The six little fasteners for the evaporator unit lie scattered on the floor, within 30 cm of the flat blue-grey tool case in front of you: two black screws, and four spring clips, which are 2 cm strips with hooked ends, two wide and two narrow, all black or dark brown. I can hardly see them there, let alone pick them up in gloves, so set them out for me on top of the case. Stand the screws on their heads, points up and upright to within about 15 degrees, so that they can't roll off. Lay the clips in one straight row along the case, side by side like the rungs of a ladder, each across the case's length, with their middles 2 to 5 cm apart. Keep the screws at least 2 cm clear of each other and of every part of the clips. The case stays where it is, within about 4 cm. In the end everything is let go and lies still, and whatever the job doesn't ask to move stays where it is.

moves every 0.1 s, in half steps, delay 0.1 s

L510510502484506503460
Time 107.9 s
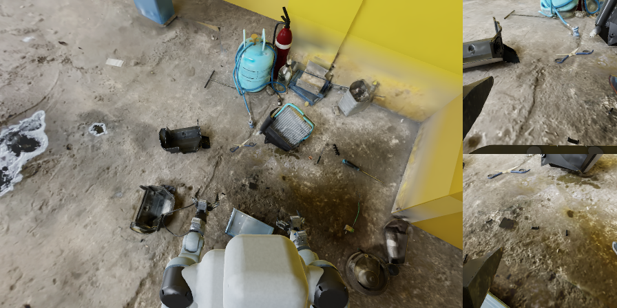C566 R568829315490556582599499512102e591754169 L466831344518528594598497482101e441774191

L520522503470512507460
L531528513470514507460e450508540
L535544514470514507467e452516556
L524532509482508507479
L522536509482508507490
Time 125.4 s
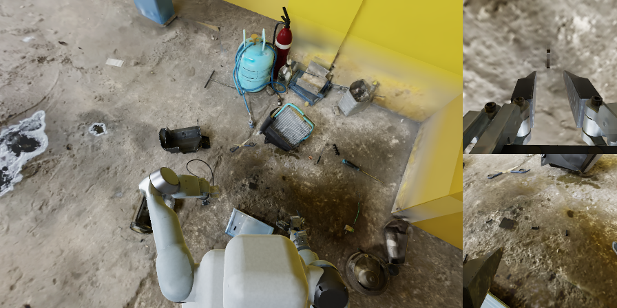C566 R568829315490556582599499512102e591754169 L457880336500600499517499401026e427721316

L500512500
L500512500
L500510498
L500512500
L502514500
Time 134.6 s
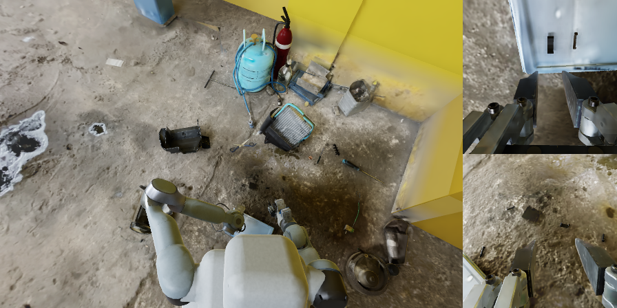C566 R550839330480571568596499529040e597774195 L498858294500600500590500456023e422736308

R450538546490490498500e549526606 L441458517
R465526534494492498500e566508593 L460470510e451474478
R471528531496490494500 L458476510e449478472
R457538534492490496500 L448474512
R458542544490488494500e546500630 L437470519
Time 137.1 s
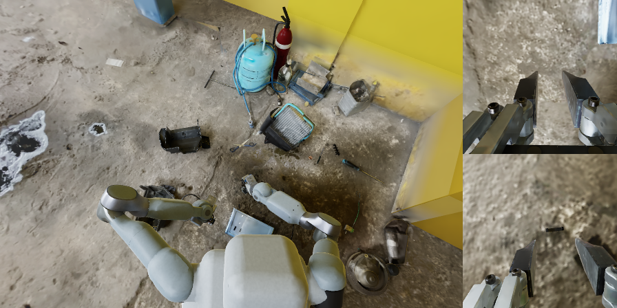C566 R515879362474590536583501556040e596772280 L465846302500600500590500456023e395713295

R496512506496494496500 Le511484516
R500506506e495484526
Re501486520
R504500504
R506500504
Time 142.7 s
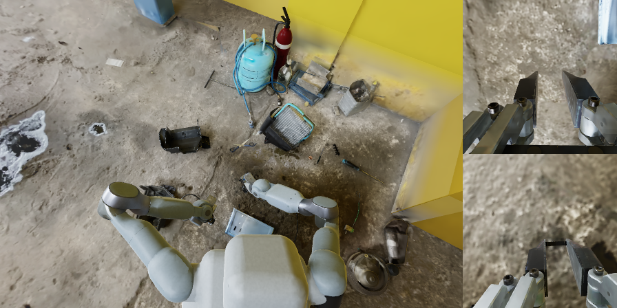C566 R514881362474591531578500563021e595760295 L465846302500600500590500456023e397711297

R497466430502488502500
R496476448500492502500
R494478450498492502500
R501480438500490500500e532478497
R507482428500488500500e536476494
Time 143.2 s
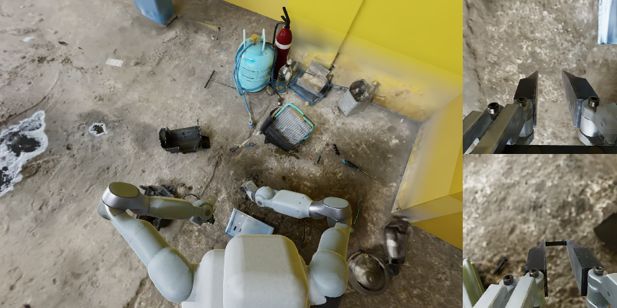C566 R516874347471591530572500569021e606755293 L465846302500600500590500456023e397711297

R500486446500490502500
R500486448500492502500
R501486438500492502500
R503490424498490500500e526484491
R499492442498492500500e514484501
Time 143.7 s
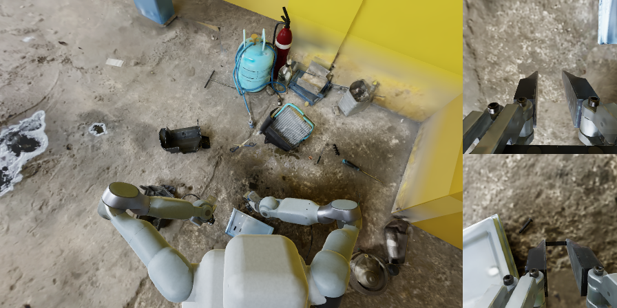C566 R518871334469591528567500574021e613751291 L465846302500600500590500456023e397711297

R500490446500492502500
R505490442502492502500
R507496424500490500500
R499496440498492502500
R499496442498492502500
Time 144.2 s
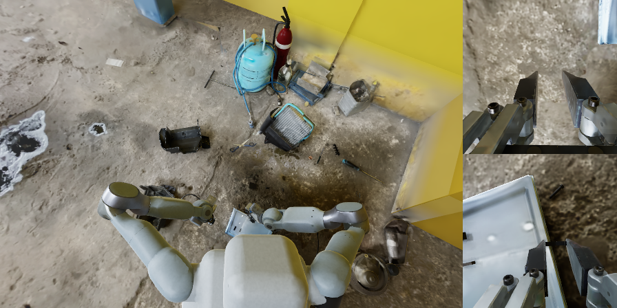C566 R520871316467591525560500580021e618749288 L465846302500600500590500456023e397711297

R505496438500492500500
R506500420498490500500
R501498442498492502500
R502500444500494502500
R503502442500492502500
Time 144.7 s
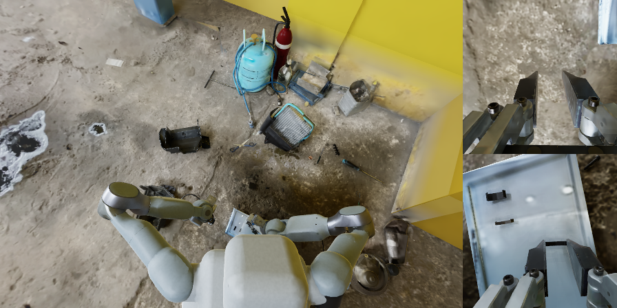C566 R522871302466591523555500584021e622749285 L465846302500600500590500456023e397711297

R505506432496492500500e506500494
R504504450498494500500
R499500468
R499504474500494502500
R499506476500492502500
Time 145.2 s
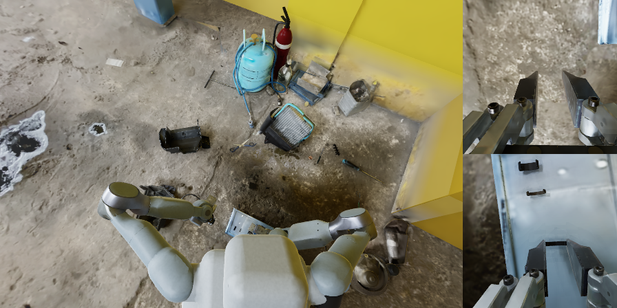C566 R523872290464591520550500587021e623749283 L465846302500600500590500456023e397711297

R503508478500492500500
R501508484500494500500
R499506488
R498508494
R496510498
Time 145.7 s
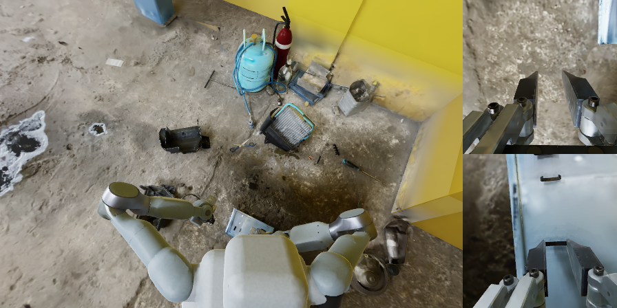C566 R524874286463591519546500589021e623750282 L465846302500600500590500456023e397711297

R496512500
R494510498
R494504498500498500516
R494500498500498500516
R496498500500498502512
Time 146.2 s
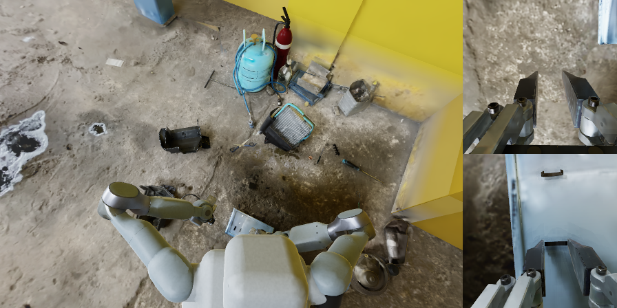C566 R524877286464591519546500589029e622751283 L465846302500600500590500456023e397711297

R496498500
R498498502
R498498504
R498498502
hold
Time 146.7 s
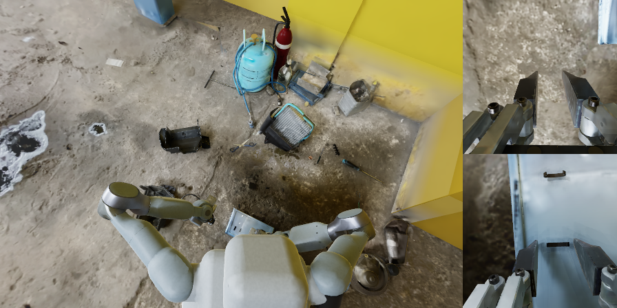C566 R523877286463591518545500589036e622751283 L465846302500600500590500456023e397711297

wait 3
R500490500
R500480500
R509476522498494494494
R518476541495488488494
R523480567497490488491
R525488573498490492494
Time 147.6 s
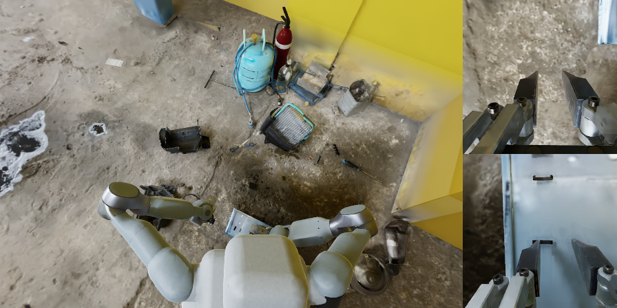C566 R526872290466593514540501592031e622746286 L465846302500600500590500456023e397711297

R527494575498490492500
R523498557500494492500
R520500553500494492500e482468539
R525500557498492492500e476462545
R532500579500492492500
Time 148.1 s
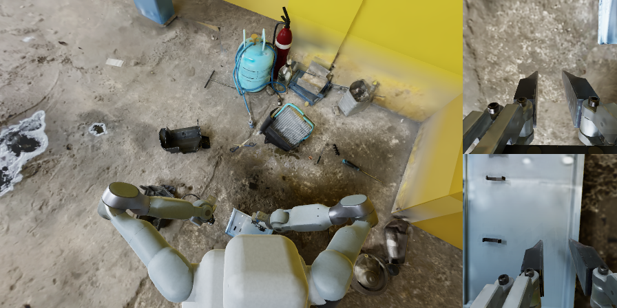C566 R531871303471595509534502594026e621739294 L465846302500600500590500456023e397711297

R525502557500494494500
R524502555502494492500
R527504557498492490500e468470537
R531504573500490490500e462464544
R525502559502494492500
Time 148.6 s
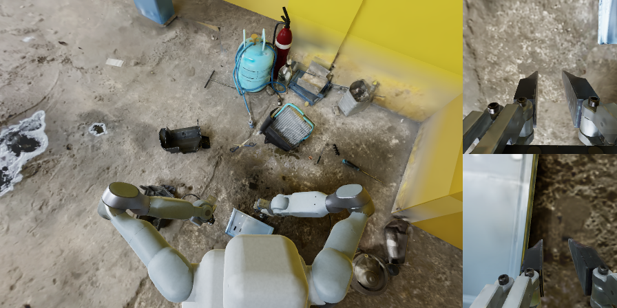C566 R537871317476597505527502596026e615731302 L465846302500600500590500456023e397711297

R526506555500494492500
R527508557498492492500
R534506579502492490500
R525504557502494492500e465482526
R522506555502494494500e461484526
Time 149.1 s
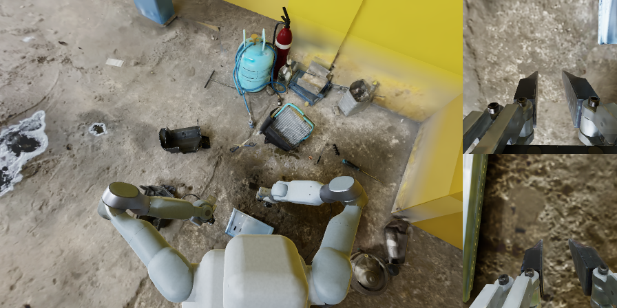C566 R544872332483598503520501598026e608727308 L465846302500600500590500456023e397711297

R529510559500492492500
R535510575499492488500
R524506555500494492500
R520508551502494494500
R522514545500494494500
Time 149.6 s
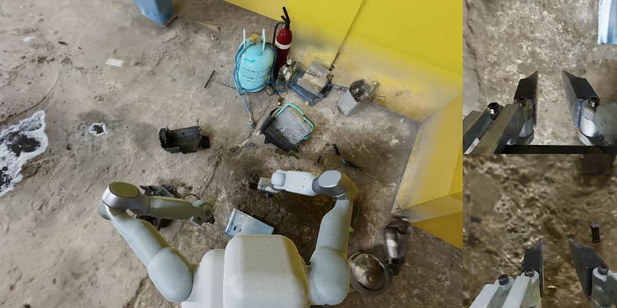C566 R549874346488599501514501599026e599724314 L465846302500600500590500456023e397711297

R518514543502494494500
R517514533502496494500
R513512525
R509510520500498496500
R509508516
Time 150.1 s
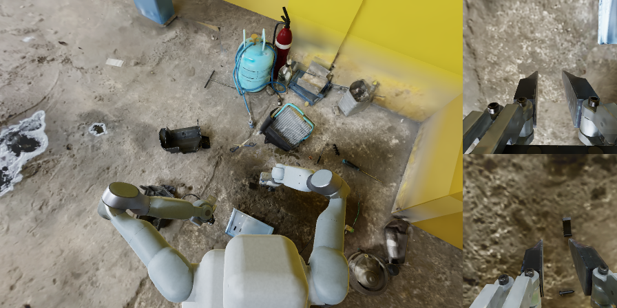C566 R554877356493600501510500600026e592727315 L465846302500600500590500456023e397711297

R502506510500498498500
R504508508500494496500
R502512506500492494500
R502514506500492492500e482522499
R504514506500492492500e486522497
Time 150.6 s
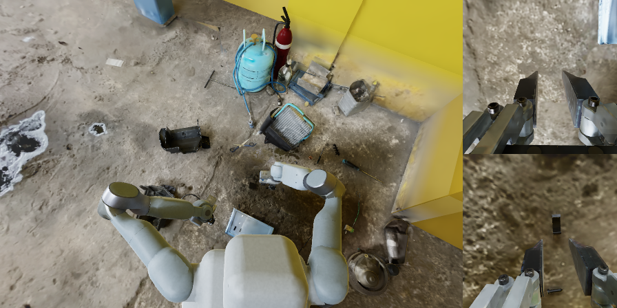C566 R555878359497600500505500600026e589729316 L465846302500600500590500456023e397711297

R498508504
R496504500
hold
hold
hold
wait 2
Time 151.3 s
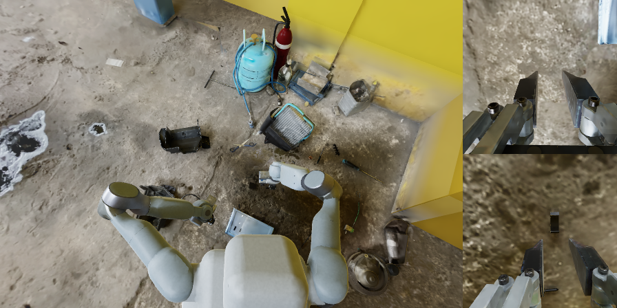C566 R556880360499600500503500600026e587731316 L465846302500600500590500456023e397711297

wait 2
R498506502
R498512502
R498510500
R498510498498502500500
R496514500
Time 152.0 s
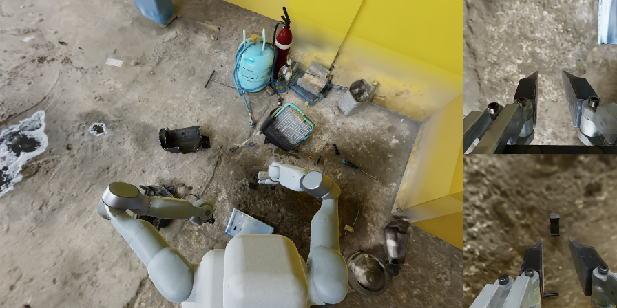C566 R555881360500600500503500600026e586733315 L465846302500600500590500456023e397711297

R496512500
R498512498e506518492
R498512500e506522490
R500512496
R504510498
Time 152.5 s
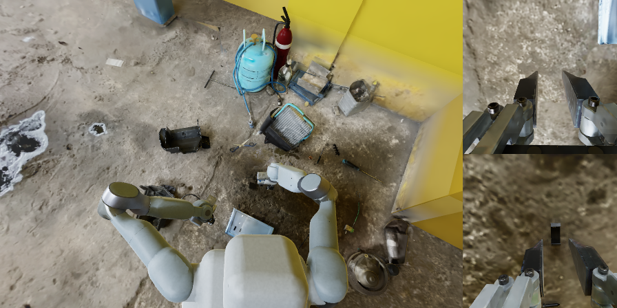C566 R554885360499600500503500600026e585737314 L465846302500600500590500456023e397711297

R504508500
R502506500
R498506500
R498506500
R498504498
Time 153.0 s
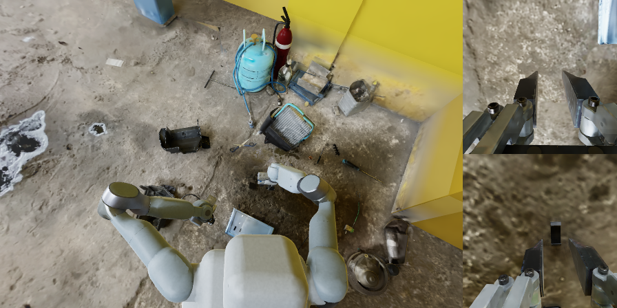C566 R555886360500600500504500600026e584739313 L465846302500600500590500456023e397711297

R500504498e508512492
R500504498e508514492
R500506498
R500500500
hold
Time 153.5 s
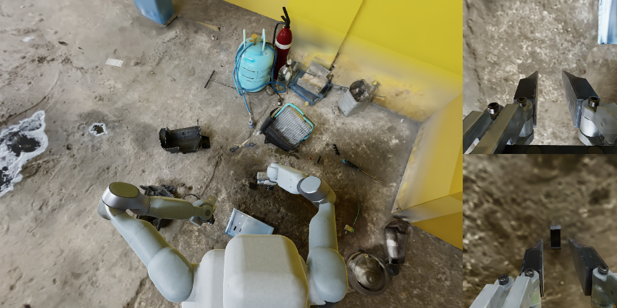C566 R554887360499600500504500600026e585741312 L465846302500600500590500456023e397711297

hold
R500498500
R500496500
hold
R504498502
R504498502
R504498502
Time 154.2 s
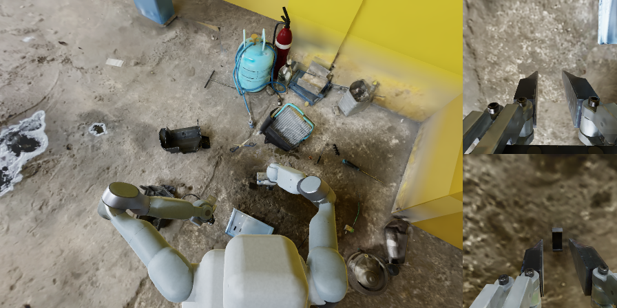C566 R554887360499600499503501600026e585741312 L465846302500600500590500456023e397711297

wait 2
R508500500
R514500501
R512502501
R504502502
R500502500500500500494
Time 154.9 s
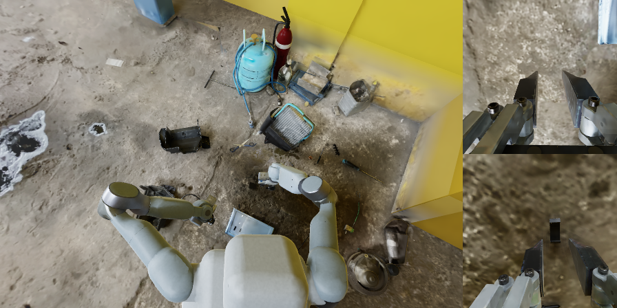C566 R556886360500600500504500600026e586740312 L465846302500600500590500456023e397711297

R498502498500500500494
R498502498500500500488
R498502498500500500488
R498502498500500500490
R500500498500500500493
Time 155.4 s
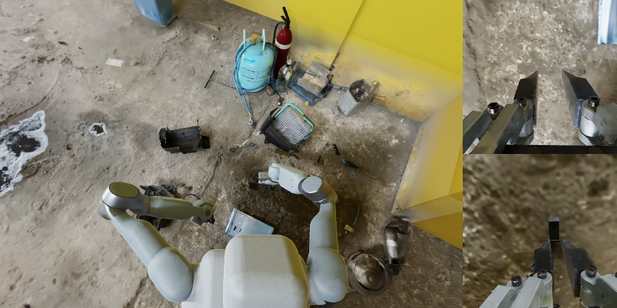C566 R556887360500600500504500600011e586740312 L465846302500600500590500456023e397711297

R500500500500500500495
R498500500500500500495
R498500500500500500495
R500500500500500500495
R500490500500500500504
R500480500
R491464488500484500500
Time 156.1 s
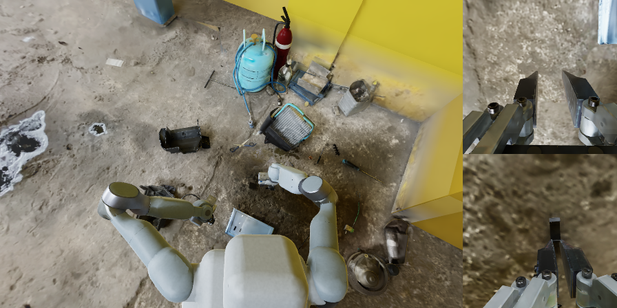C566 R556886360500600499504501600008e587739312 L465846302500600500590500456023e397711297

R483456475500468500500e534458508
R470462453500466502500e536462504
R461472438498474504500
R459474434498476502500
R474482455500482500500
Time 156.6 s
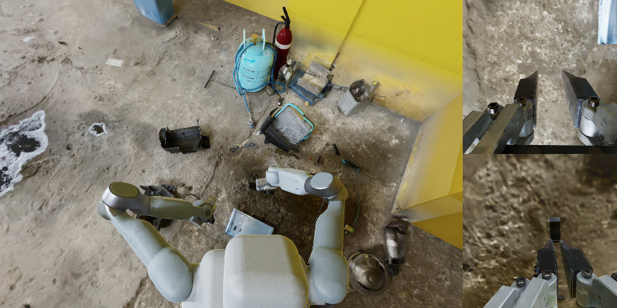C566 R550878350500600500481500598008e593731314 L465846302500600500590500456023e397711297

R474486455500482500500
R474486447500480500500
R465484433498476500500
R476488453500482500500
R474490455500482500500e502496500
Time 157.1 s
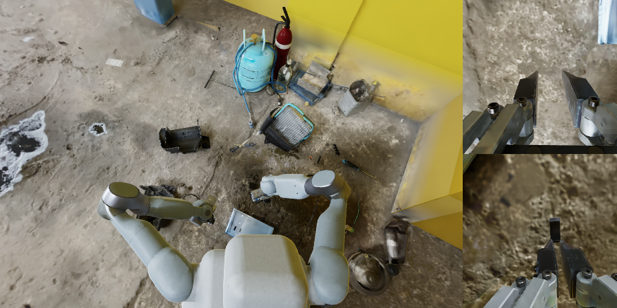C566 R544874338500600499465500594008e594727315 L465846302500600500590500456023e397711297

R470490445500478500500
R461490432498478502500
R474494451498484500500
R472494453500482500500
R470492447502478500500
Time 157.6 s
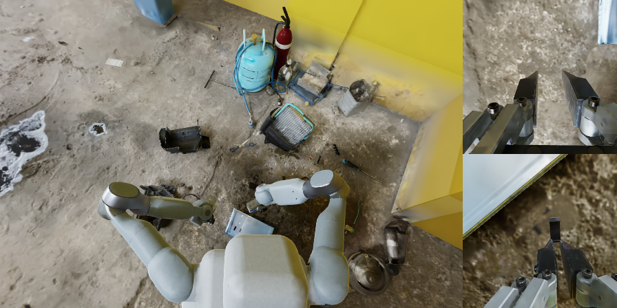C566 R537873325500600499450501587008e592726316 L465846302500600500590500456023e397711297

R463492432498476500500
R474494451498482500500
R474496455500482500500
R472498447502478500500
R461498432500476500500e478518501
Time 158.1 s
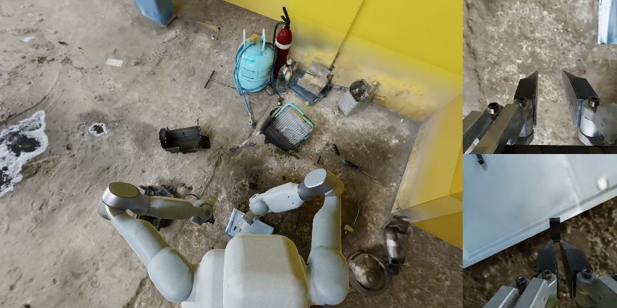C566 R529871312500600500434500575008e587726317 L465846302500600500590500456023e397711297

R476500449498484500500e490520496
R474504449496484502500
R472504453500482500500
R474506447498482500500
R480506459498486500500e490524494
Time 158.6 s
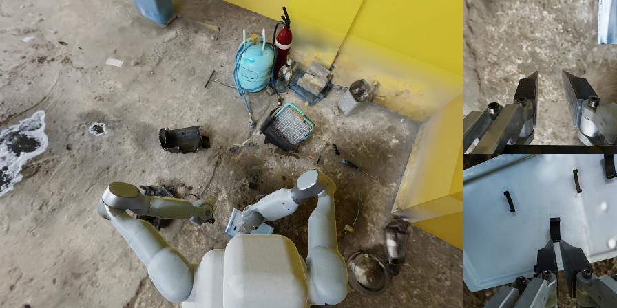C566 R522872299500600500422500563008e581730318 L465846302500600500590500456023e397711297

R487504471500490500500e502524492
R487502473500494500500
R491506480500480500500
R491508486498470500500
R500508494500478498500e502512496
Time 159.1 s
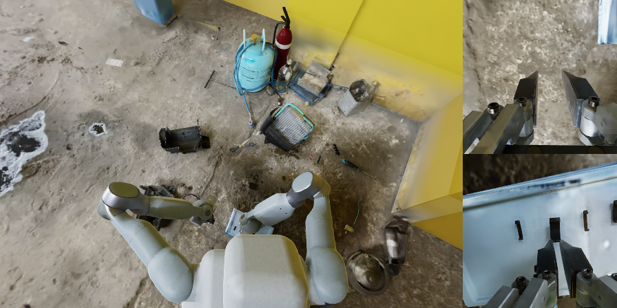C566 R518873292499600499414500551008e578733317 L465846302500600500590500456023e397711297

R504510506502492500500e523524487
R502514496
R500514498
R498512500
R498508502500500500515e517522487
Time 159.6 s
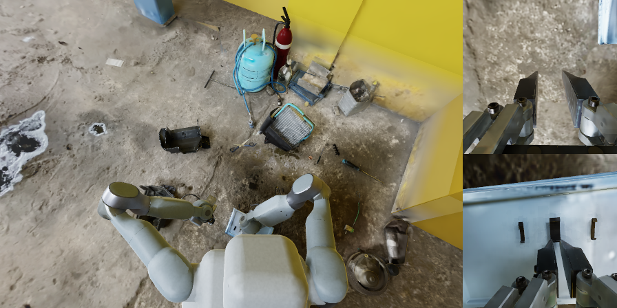C566 R518876292500600499411500546008e578736316 L465846302500600500590500456023e397711297

R498502500500500500515e518518489
R500500498498502500511
hold
hold
hold
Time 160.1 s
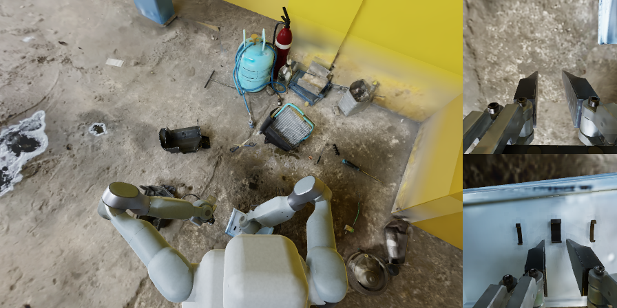C566 R518876292500600499411500545022e581738314 L465846302500600500590500456023e397711297

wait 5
R500490500
R500480500
R497472522510488506494
R494468542518476509494e530482501
R497478558516478509495e538490496
R493488558510484510500
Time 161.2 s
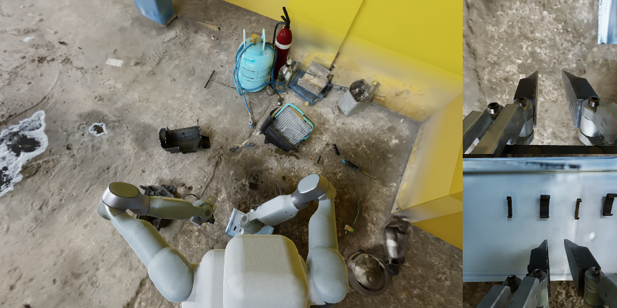C566 R518871298497600507407494537018e583735315 L465846302500600500590500456023e397711297

R491490572514484509500
R498494550510490504500
R500500546508490504500e526508489
R491504560510484508500e531512487
R495506568510488510500
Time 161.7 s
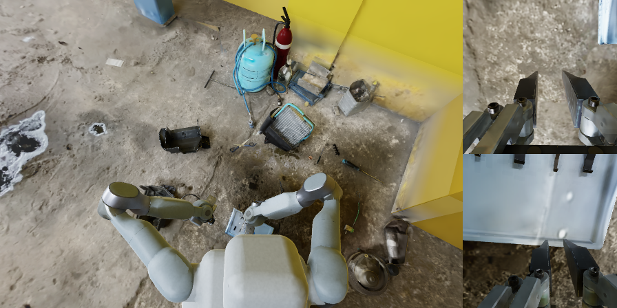C566 R515869313488598515404485521016e589733315 L465846302500600500590500456023e397711297

R494502546508492508500
R498506538508492506500
R494510536506488508500
R498510536506490506500e514510491
R499508530506492504500e516514489
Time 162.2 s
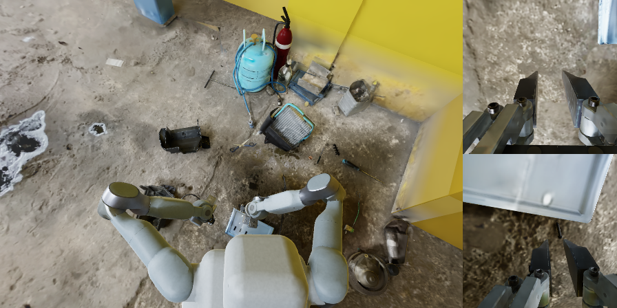C566 R513871325479596521403476511016e591733314 L465846302500600500590500456023e397711297

R497508518504494504500
R495506514504494504500
R496504510
R498508506504492506500
R494512504507488512500
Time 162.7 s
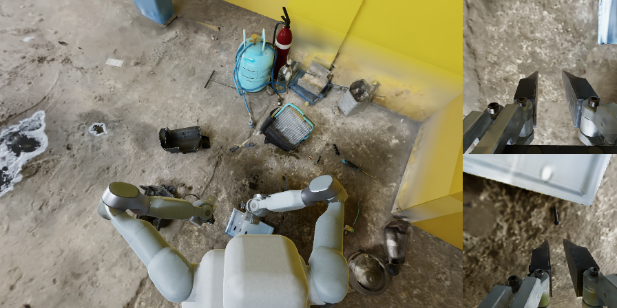C566 R512872330474594523404473504016e594734312 L465846302500600500590500456023e397711297

R500516504506486510500
R502514502506488508500
R500508500504494504500e514512489
R504506496e510510492
R498502496
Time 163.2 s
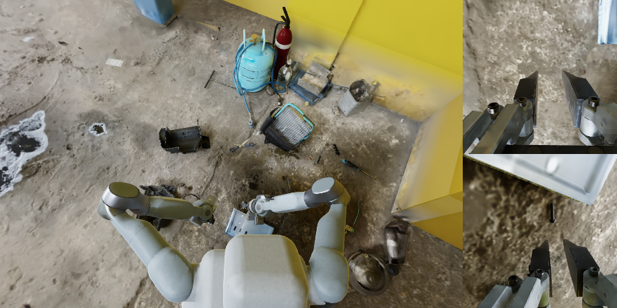C566 R512874332466591526406466495016e596736311 L465846302500600500590500456023e397711297

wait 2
R498500496
hold
R496506498
R492510496
R492512498
R490510498
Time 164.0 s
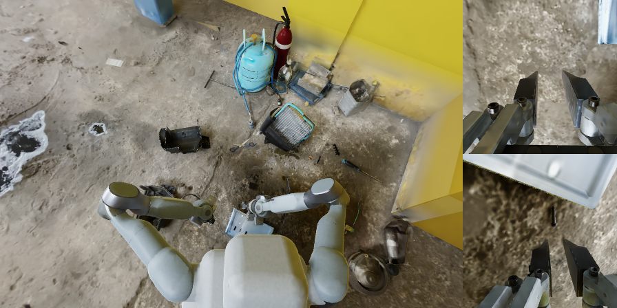C566 R512875331466591525406466495016e596737310 L465846302500600500590500456023e397711297

R492512500
R490510498
R490510500
R490512500e500518492
R492510500e502518490
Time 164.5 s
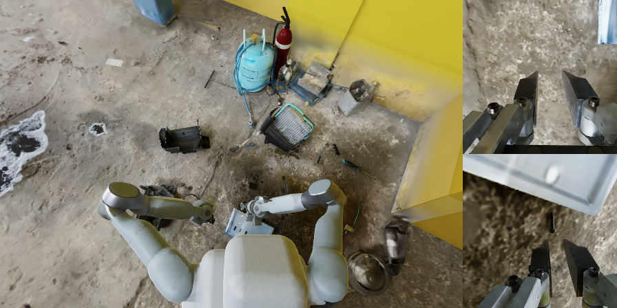C566 R510878331466591525406466494016e594740310 L465846302500600500590500456023e397711297

R496512498
R498514500
R496512500500498500500
R492510498
R494512500
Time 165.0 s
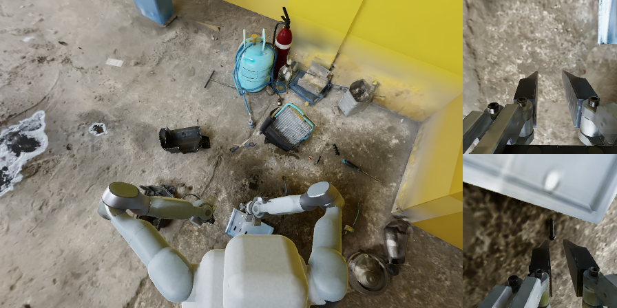C566 R509881331466591525406466494016e593743308 L465846302500600500590500456023e397711297

R494512498
R494512498e503518488
R496512498e503520488
R500510498
R502510502
